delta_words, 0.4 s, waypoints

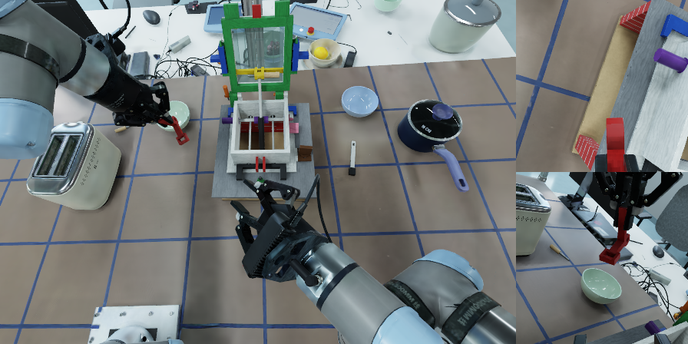R -50 422 145, -62 36 70, 54 -45 71, 43. L -236 435 333, 24 95 20, 89 -30 35, 12. Camera 795, -5 91 41, 100 6 0

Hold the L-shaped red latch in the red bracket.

R right 0 close 1 L right 60 up 37 near 98 tipnear 4 ccw 22 tipright 13 close 12
